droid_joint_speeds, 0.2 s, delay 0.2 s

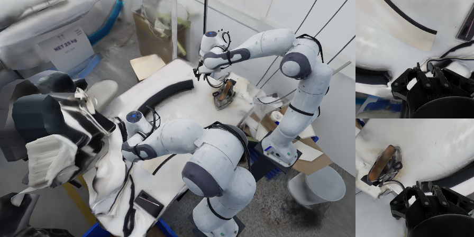R joints -4 14 10 -111 -3 128 39, 619 -241 207, 5 1 -100, 54 84 3, 36. L joints -9 3 17 -139 3 146 -24, 508 377 142, 9 5 -99, -46 89 0, 35. Camera 17 525 1139, 42 -38 -83, -67 -74 0

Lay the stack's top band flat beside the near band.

[0.00, 0.30, -0.03, 0.32, -0.02, -0.03, 0.01, 0.60, -0.01, 0.21, -0.07, 0.36, -0.09, -0.21, -0.05, 0.61]
